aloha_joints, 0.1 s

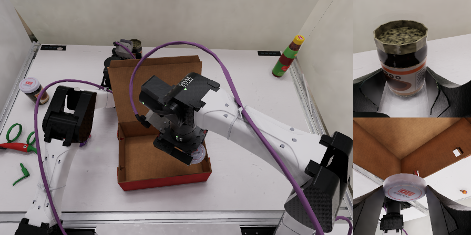R joints 51 108 101 -81 4 -8, 221 -63 148, 8 -3 -100, 85 -51 8, 62. L joints -13 156 105 52 2 0, 687 144 37, 97 -25 2, -25 -97 0, 60. Camera -1 5 702, 51 -4 -86, -2 -100 4
[-0.232, 2.720, 1.826, 0.915, 0.033, -0.007, 0.68, 0.888, 1.885, 1.758, -1.405, 0.075, -0.145, 0.70]

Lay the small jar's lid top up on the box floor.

[-0.231, 2.717, 1.817, 0.896, 0.033, -0.007, 0.21, 0.861, 1.936, 1.806, -1.418, 0.047, -0.245, 0.24]
